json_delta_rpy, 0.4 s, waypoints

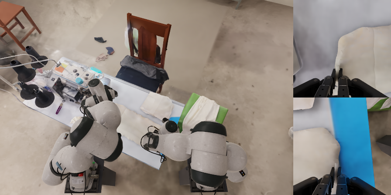R 179 -116 22, 8 12 -99, -55 -82 -14, 9. L 396 266 67, -3 -4 -100, -59 -81 5, 9. Camera -145 -40 1288, 46 1 -89, -1 -100 -2

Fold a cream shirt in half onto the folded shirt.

{"right": {"position": {"x": -4.0, "y": -5.5, "z": 1.5}, "rotation": {"roll": -0.8, "pitch": 0.4, "yaw": 0.1}, "grip": 0.00}, "left": {"grip": 0.00}}
